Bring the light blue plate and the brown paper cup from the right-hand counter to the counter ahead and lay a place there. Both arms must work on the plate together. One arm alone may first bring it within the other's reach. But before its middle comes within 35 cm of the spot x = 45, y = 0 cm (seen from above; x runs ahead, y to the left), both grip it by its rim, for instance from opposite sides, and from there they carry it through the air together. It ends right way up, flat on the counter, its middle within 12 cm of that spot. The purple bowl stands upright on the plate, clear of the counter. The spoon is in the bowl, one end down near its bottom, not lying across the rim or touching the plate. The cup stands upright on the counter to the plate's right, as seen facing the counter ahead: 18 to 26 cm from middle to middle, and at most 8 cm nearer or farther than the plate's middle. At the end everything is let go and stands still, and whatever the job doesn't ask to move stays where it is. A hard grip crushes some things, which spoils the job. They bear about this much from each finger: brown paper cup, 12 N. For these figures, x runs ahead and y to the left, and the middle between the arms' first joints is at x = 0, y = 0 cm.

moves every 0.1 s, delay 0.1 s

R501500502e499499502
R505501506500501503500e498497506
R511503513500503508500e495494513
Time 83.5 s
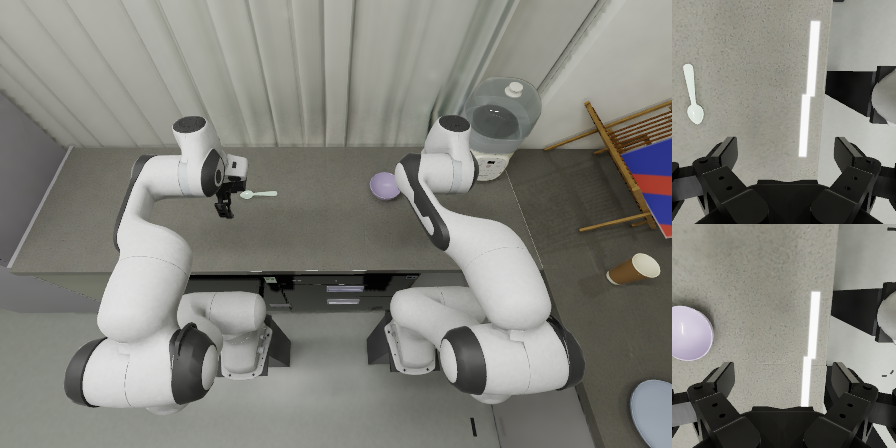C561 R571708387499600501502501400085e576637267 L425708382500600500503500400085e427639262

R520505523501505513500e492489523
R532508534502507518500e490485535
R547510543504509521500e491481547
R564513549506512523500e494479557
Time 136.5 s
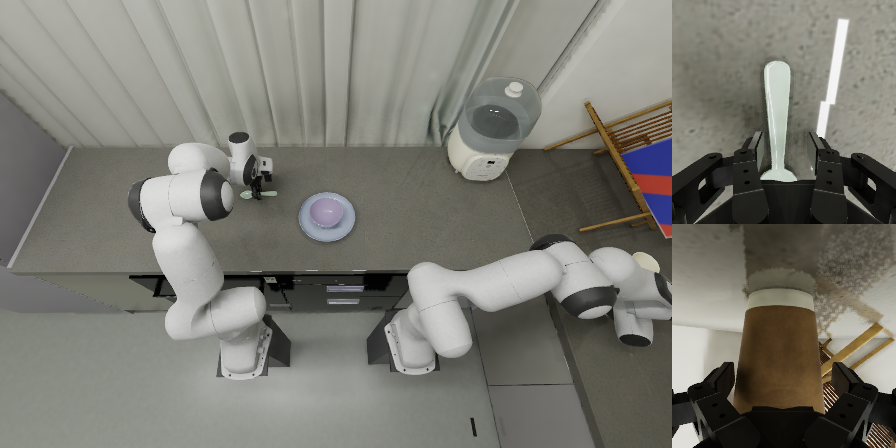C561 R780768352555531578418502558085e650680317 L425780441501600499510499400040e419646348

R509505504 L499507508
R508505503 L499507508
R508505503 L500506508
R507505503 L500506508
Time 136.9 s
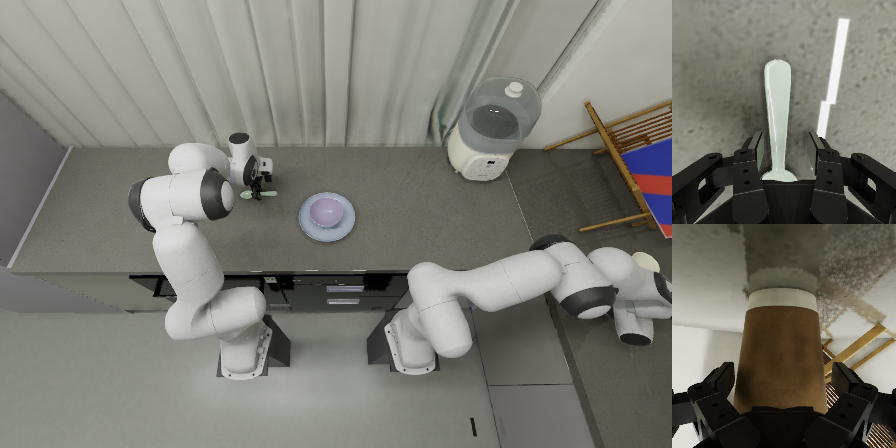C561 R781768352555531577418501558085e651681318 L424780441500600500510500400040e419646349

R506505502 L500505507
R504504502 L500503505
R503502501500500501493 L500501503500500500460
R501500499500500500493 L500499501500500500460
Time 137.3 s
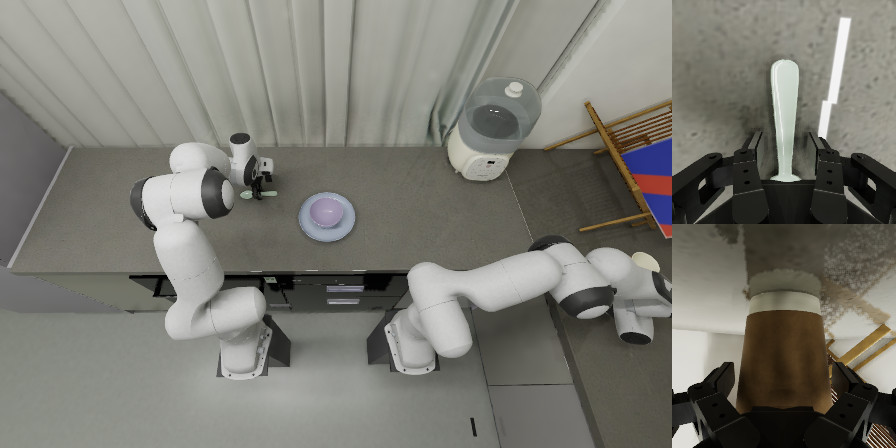C561 R782770354555531577419500558083e651683318 L424782443500600500509500400036e419647350

R500499499 L500498500500500500464
R499499498 L500498499500500500474
R499499498 L500499498499500500484
L500499497499500500484
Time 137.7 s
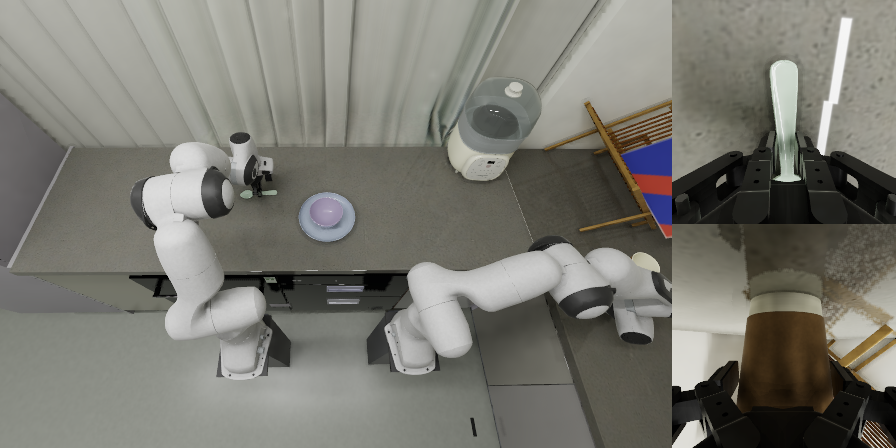C561 R783770353555531577419500558078e652684318 L424782444500600500509500400016e418648351

L500499497499500500484
L500499497
R498499501 L500499497
L500499497
L500499498
R498495500 L500495498
R498491500 L500490498
R498484500 L500481498
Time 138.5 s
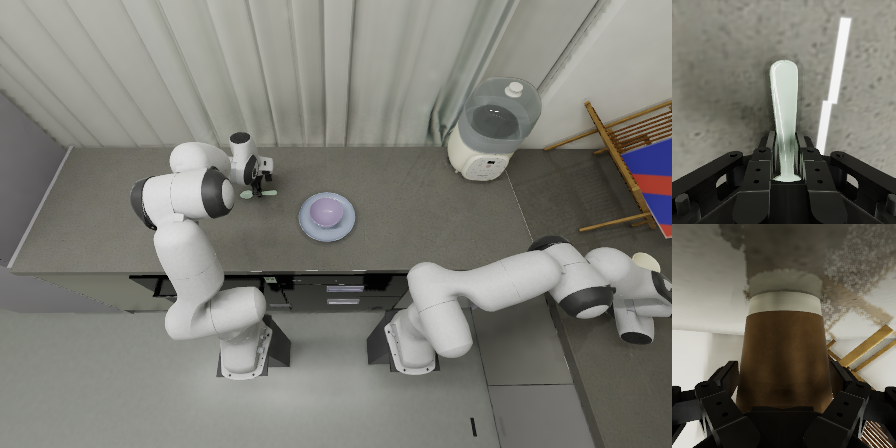C561 R783770353555531577419500558078e651683318 L424782443500600499509499400016e419647350

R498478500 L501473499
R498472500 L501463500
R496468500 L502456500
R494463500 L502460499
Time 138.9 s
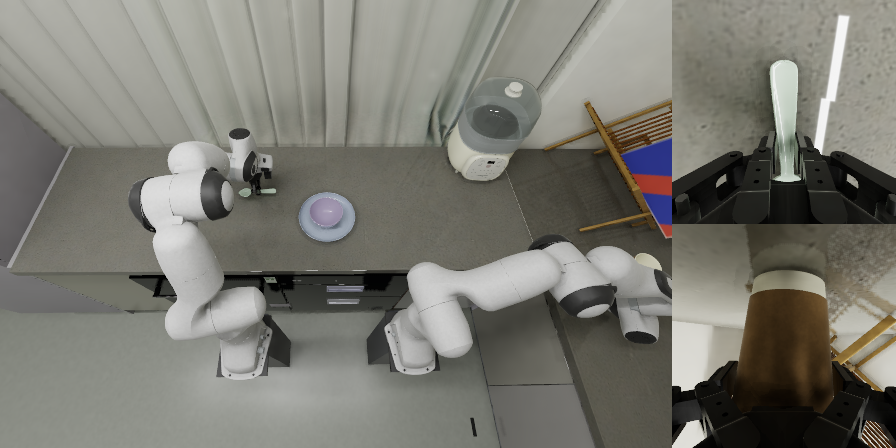C561 R784764353556530577419501559078e651681318 L424775443499600499510499400009e419645347

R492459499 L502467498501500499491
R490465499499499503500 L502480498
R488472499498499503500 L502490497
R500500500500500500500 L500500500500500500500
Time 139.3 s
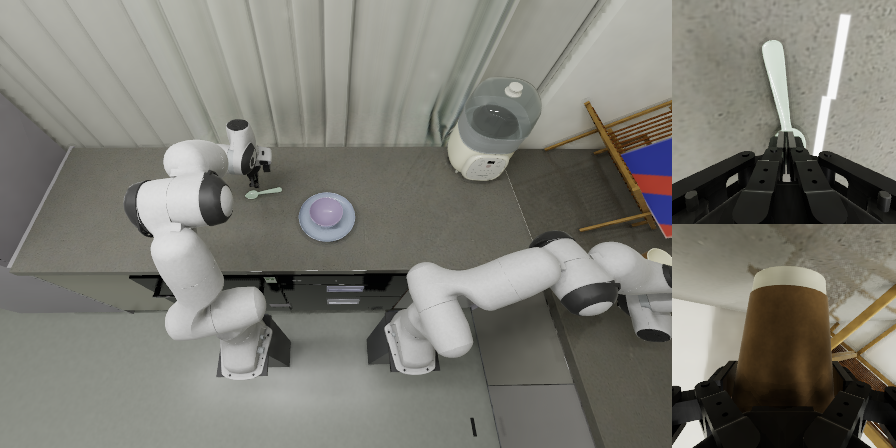C561 R786752354557528577419501559078e649677318 L424767444498600500510500400001e420642343

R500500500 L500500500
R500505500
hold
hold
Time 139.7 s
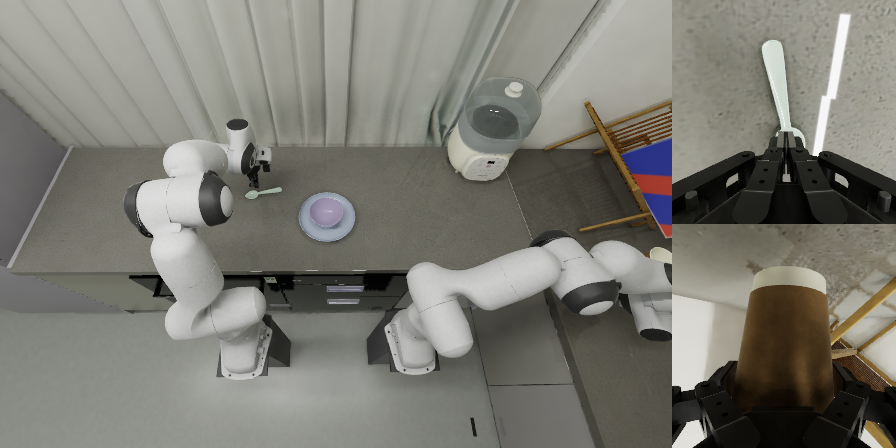C561 R785752354557528577419500559078e648676318 L424767444498600500510500400001e420642343

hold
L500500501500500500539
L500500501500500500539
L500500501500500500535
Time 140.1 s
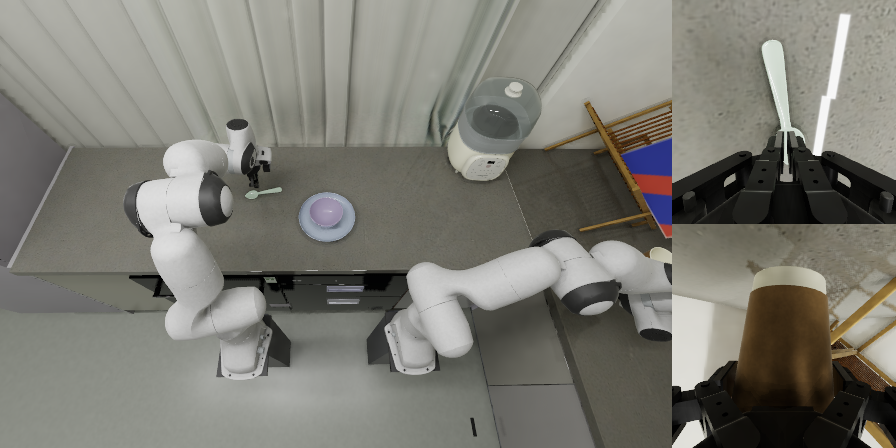C561 R785753354557528577419500559078e649676318 L424767444498600500510500400014e420642343

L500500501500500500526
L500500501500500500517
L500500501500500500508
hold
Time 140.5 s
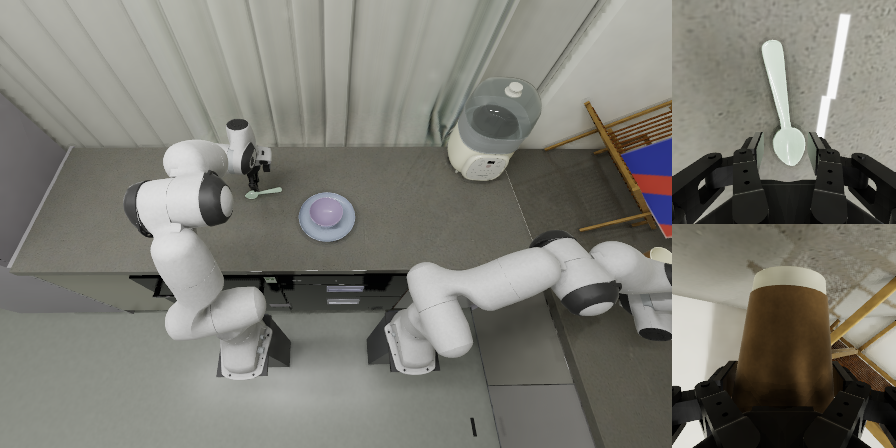C561 R786752354557528577420500560078e649676318 L424767444498600500510500400040e420642343

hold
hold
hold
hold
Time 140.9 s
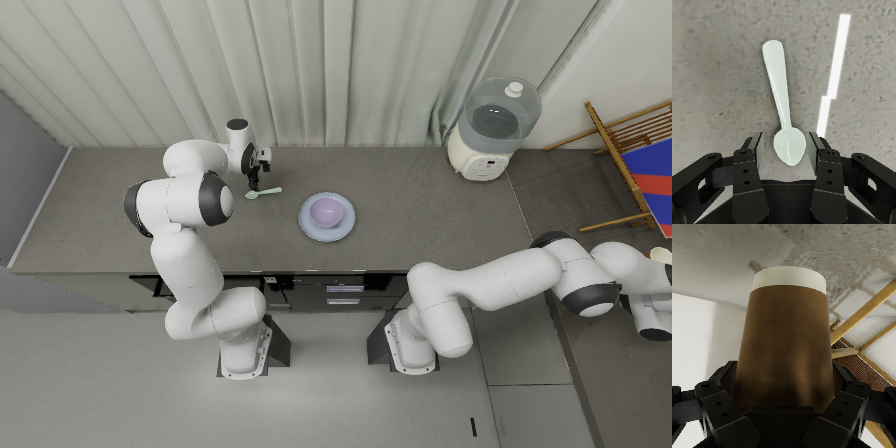C561 R786752354557528577419501559078e649676318 L424767444498600500510500400040e420642343

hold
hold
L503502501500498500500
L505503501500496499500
